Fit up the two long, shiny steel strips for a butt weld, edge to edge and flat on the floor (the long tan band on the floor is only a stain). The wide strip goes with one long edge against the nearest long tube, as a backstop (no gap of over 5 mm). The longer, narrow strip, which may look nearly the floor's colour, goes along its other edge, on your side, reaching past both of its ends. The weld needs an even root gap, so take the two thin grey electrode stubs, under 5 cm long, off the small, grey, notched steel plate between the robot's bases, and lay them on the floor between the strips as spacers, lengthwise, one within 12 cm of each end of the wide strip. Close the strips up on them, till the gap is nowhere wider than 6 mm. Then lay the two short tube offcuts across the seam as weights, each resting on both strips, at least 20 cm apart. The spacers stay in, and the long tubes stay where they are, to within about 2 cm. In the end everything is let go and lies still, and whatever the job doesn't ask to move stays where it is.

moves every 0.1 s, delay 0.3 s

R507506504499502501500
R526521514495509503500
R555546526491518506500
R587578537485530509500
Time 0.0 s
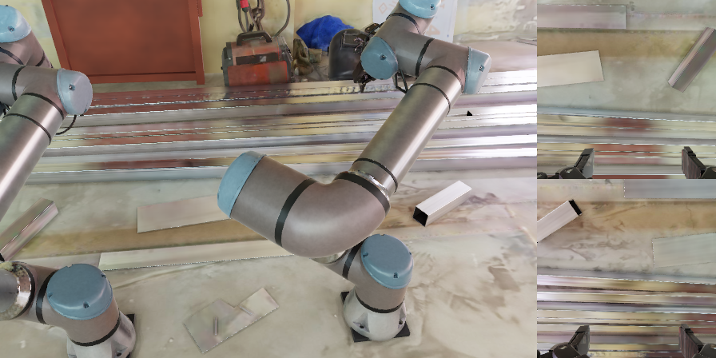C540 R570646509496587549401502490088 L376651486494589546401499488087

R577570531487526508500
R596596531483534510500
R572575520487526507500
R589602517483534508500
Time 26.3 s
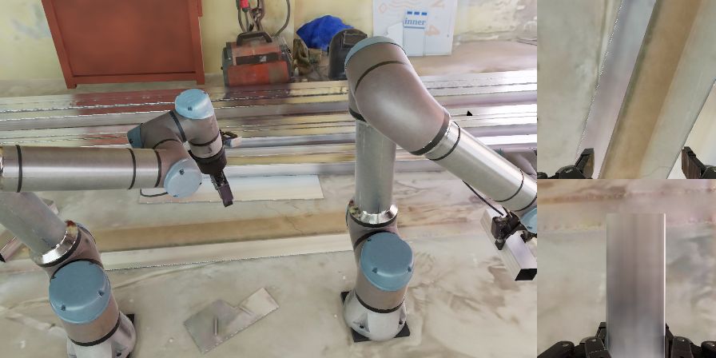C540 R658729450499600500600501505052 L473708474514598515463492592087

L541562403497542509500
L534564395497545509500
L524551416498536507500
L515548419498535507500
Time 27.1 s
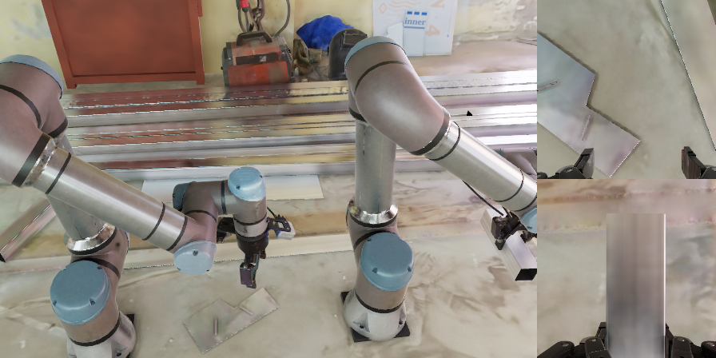C540 R658729450500600500600500505052 L494736431506600502529496595087

L498518469499513503500
L498510482499508502500
L499505491500504501500
L499503496
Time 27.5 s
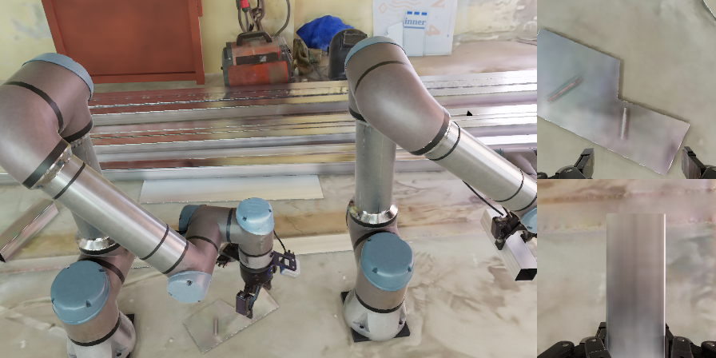C540 R658729450500600500600500505052 L494745416501600500550499587087

L500502498
hold
hold
hold
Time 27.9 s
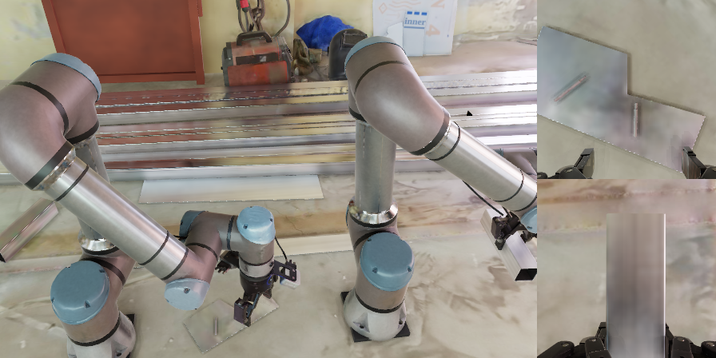C540 R658729450500600500600500505052 L494746413500600500554500584087

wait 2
L497500502500500500487
L494500503500501500487
L491500505500501500473
L490500506500501500473
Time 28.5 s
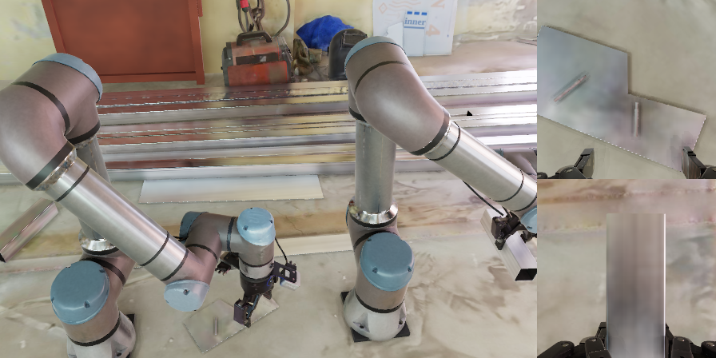C540 R658729450500600500600500505052 L494747412500600500555500584087

L489500506500501500470
L489500507500502500472
L491500505499501500484
L491500505499501500473
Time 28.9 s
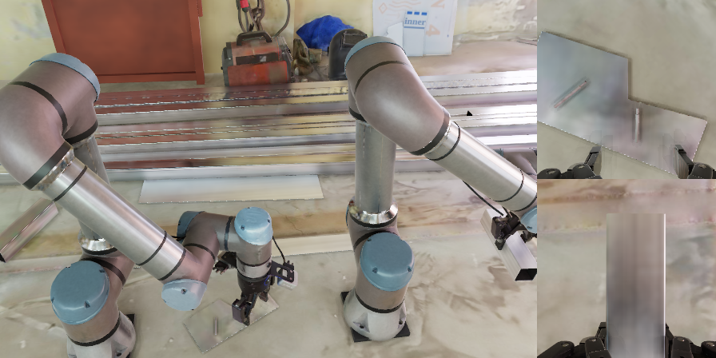C540 R658729450500600500600500505052 L492747413500600500555500583068

L492500505499501500484
L492500504500501499487
L493500504500501499474
L493500504500501499484
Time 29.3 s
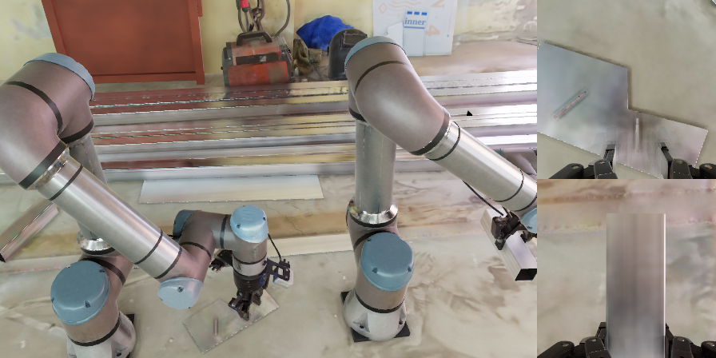C540 R658729450500600500600500505052 L489747415499600500556500583046

L493500504500501500487
L494500504500501500487
L496500503
L497500502
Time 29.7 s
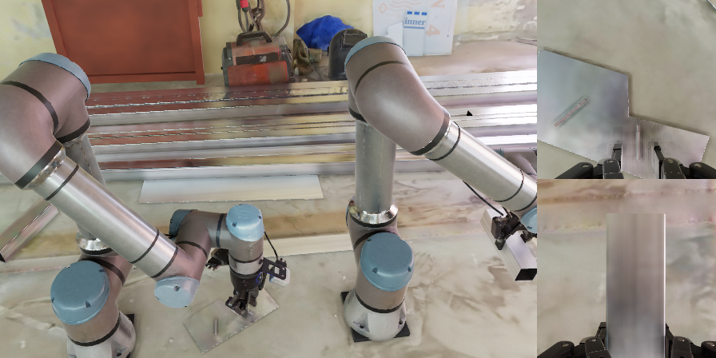C540 R658729450500600500600500505052 L488747416500600500557500582027

L498501501
L499502501
L500503501
L500503501
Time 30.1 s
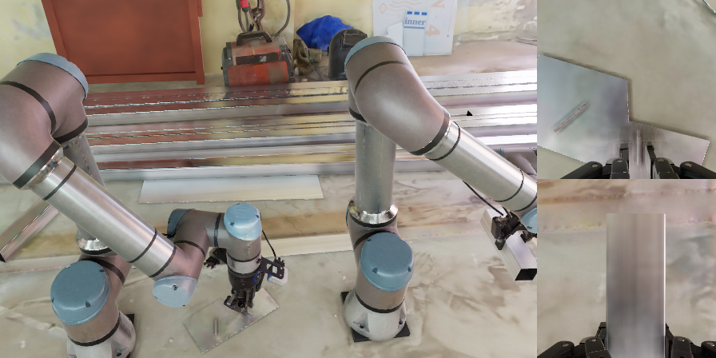C540 R658729450500600500600500505052 L487747416500600500557500582019

L500504501
L500504500
L500504500
L500504500
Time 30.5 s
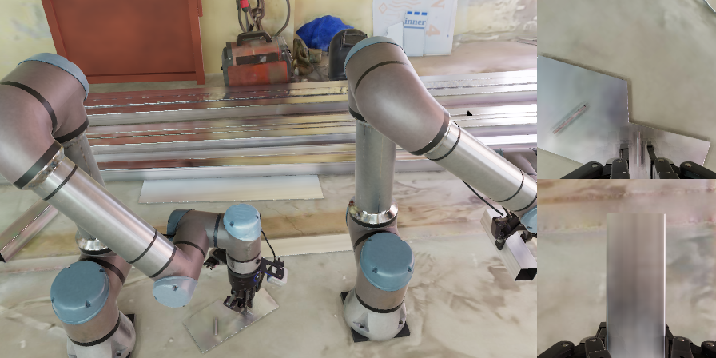C540 R658729450500600500600500505052 L486748416500600500557500582019

L500504500
L500503500
L500503500
L500503500
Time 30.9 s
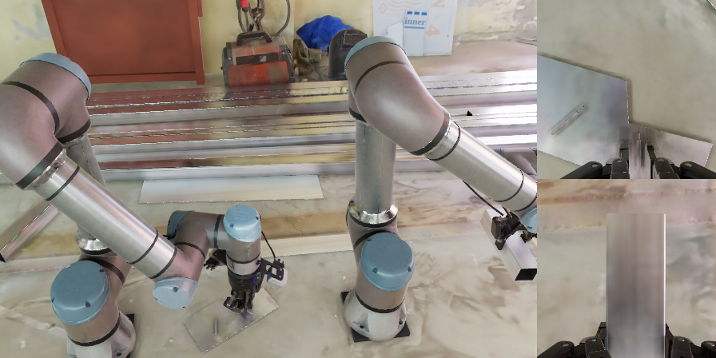C540 R658729450500600500600500505052 L486749417500600500557500582019

L500503500
L500503500
L500502500
L500502500
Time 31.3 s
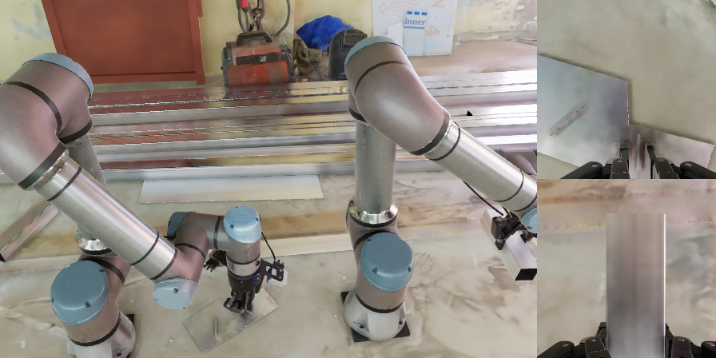C540 R658729450499600500600501505052 L486750417500600500557500582019

L500502500
L500502500
L500502500
hold
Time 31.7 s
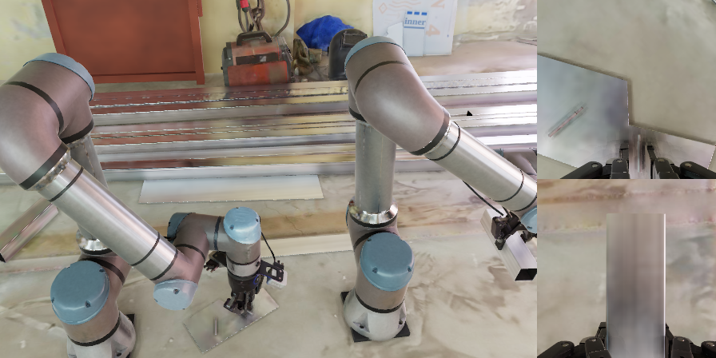C540 R658729450499600500600501505052 L486750417500600500557500582019

hold
L500500500
hold
hold
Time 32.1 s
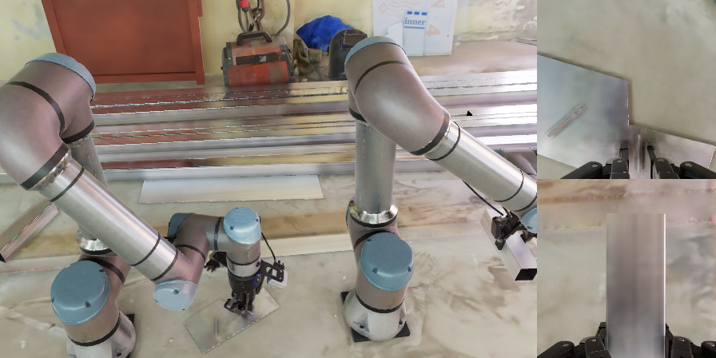C540 R658729450499600500600501505052 L487750416500600500557500582020

hold
hold
L499500500
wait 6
L499499500500500500480
L499499500500500500480
L500499500500500500480
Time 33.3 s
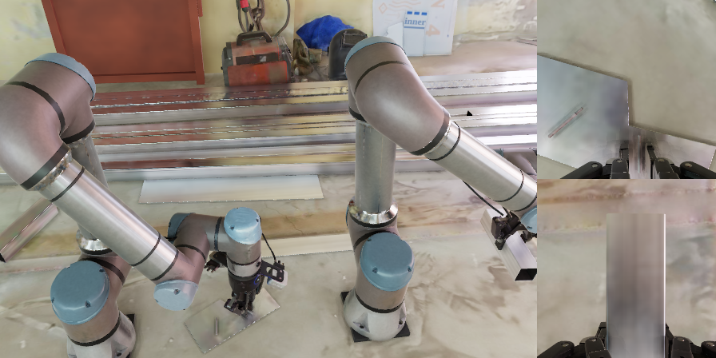C540 R658729450499600500600501505052 L487750416500600500557500582020

hold
L500500500500500500494
hold
hold
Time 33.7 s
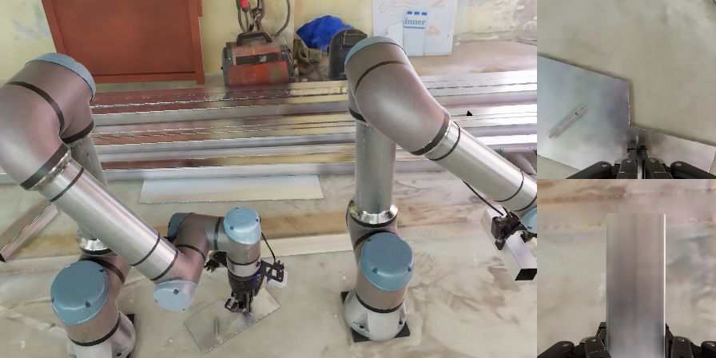C540 R658729450499600500600501505052 L486750416500600500557500582004

hold
L500499500
L500498500
L500497500
L500497500
L500493500
L500489500
L500486500
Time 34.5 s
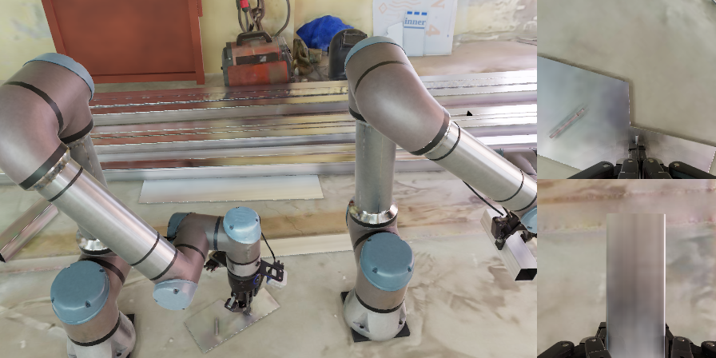C540 R658729450499600500600501505052 L486750417500600500557500582003

L500484500
L500487500
L501491500
L501494500
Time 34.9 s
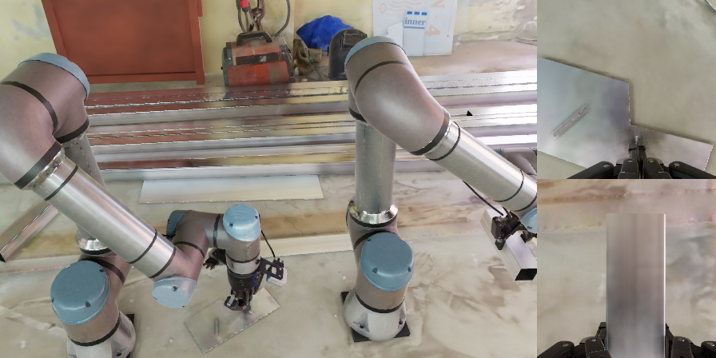C540 R658729450499600500600501505052 L486748417500600500557500582003

L501497500
hold
hold
hold
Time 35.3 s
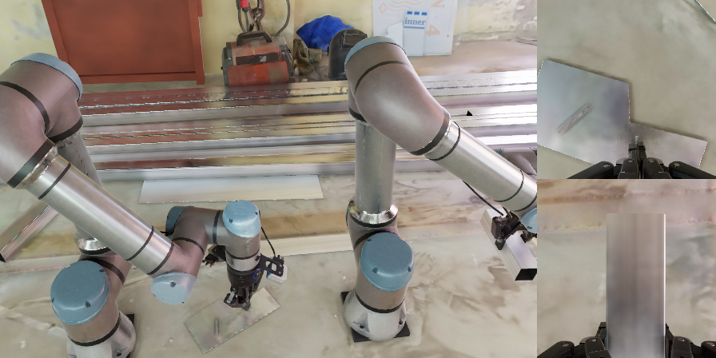C540 R658729450499600500600501505052 L486745417500600500557500582003

hold
L500500503
L500500511500498500497
L499499524500496500497
L498499540500493500497
L495499556500490500497
L490499573500487500497
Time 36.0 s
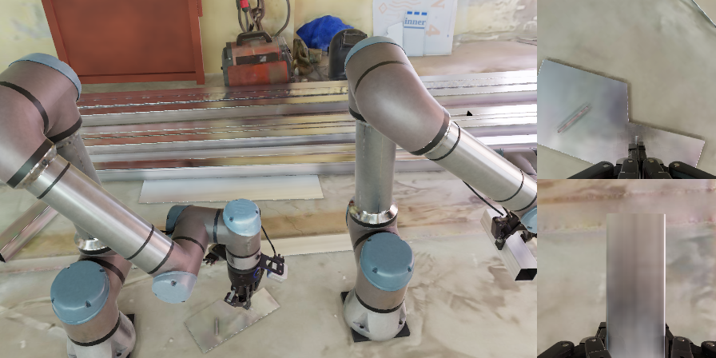C540 R658729450499600500600501505052 L487745417500600500557500582003

L483499588500485500497
L473499601500483500497
L462499612500482500497
L449499619500480500497
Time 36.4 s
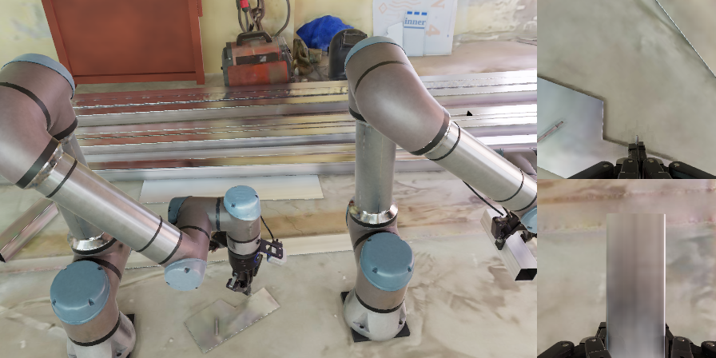C540 R658729450499600500600501505052 L486744430500600500551500586003

L456500592500485500497
L445501594500484500497
L433502594500483501497
L417502599500481501497
